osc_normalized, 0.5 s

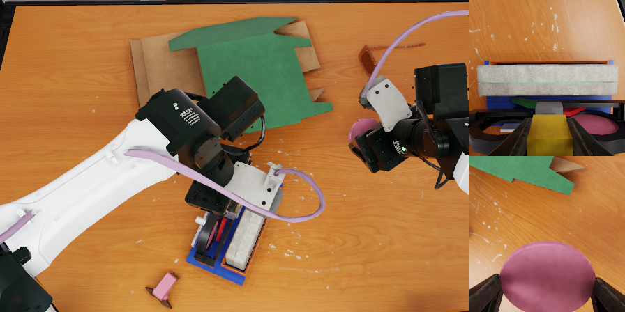R 334 -227 135, 42 31 -85, 56 -83 -2, 67. L 216 5 155, -12 -29 -95, -92 39 0, 26. Camera -7 -6 850, 40 2 -92, 0 -100 -2

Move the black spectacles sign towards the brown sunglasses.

[0.000, 0.000, 0.000, 0.000, 0.000, 0.000, -0.33, -0.127, -0.345, 0.003, -0.004, 0.004, -0.193, 1.00]
